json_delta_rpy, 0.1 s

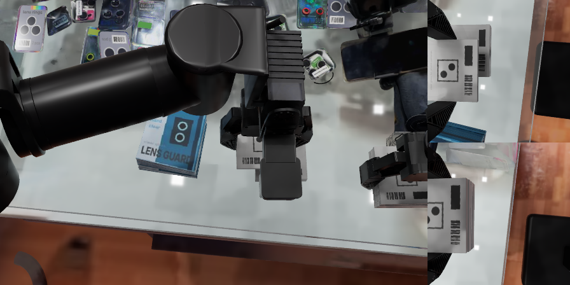R 361 -244 49, 0 0 -100, -11 99 0, 84. L 406 -33 46, 0 -1 -100, -10 99 -1, 84. Camera 167 23 792, 30 3 -95, 9 -100 0

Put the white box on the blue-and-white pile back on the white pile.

{"right": {"grip": 0.79}, "left": {"position": {"x": -1.9, "y": -11.0, "z": -3.4}, "grip": 0.78}}
